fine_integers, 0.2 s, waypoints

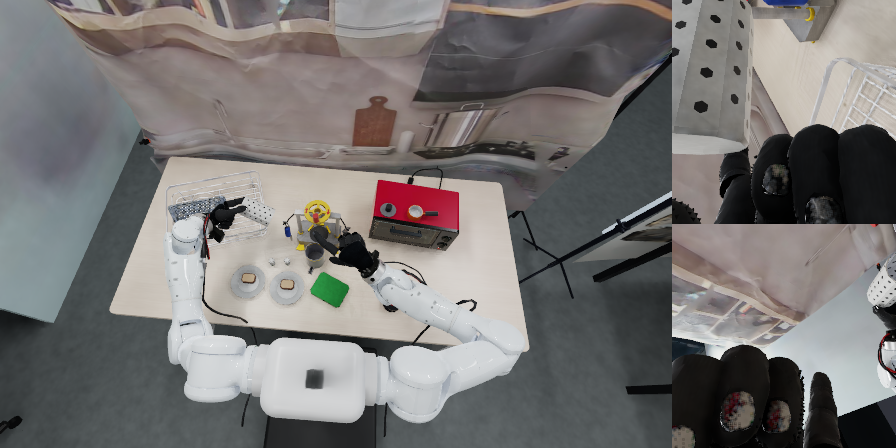R 402 -10 356, 54 67 -52, -29 -42 -86, 87, tips -55 -94 194, -52 -223 194, -4 -127 90, 6 -125 86, 10 -126 69. L 531 311 256, 17 -99 -2, 72 14 -68, 63, tips -50 114 192, -38 192 188, -11 134 94, -1 132 79, 10 126 67. Camera -47 -36 1305, 46 2 -89, 7 -100 1
40208,-1017,35625,-20332,6733,-4212,8727,-5510,-9409,19388,-5151,-22287,19427,-391,-12699,9013,636,-12529,8574,1035,-12649,6919,53112,31097,25565,5960,17720,-16049,6260,-4978,11365,19210,-3813,19237,18835,-1098,13397,9446,-145,13193,7945,987,12574,6710

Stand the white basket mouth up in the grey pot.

42468,-1662,36627,-19849,6820,-4171,8852,-5470,-9413,19400,-5096,-22255,19443,-391,-12699,9013,635,-12529,8573,1038,-12647,6923,50474,27635,26273,4742,15894,-17697,1948,-4982,11372,19209,-3845,19270,18839,-1098,13397,9445,-147,13194,7943,986,12574,6710
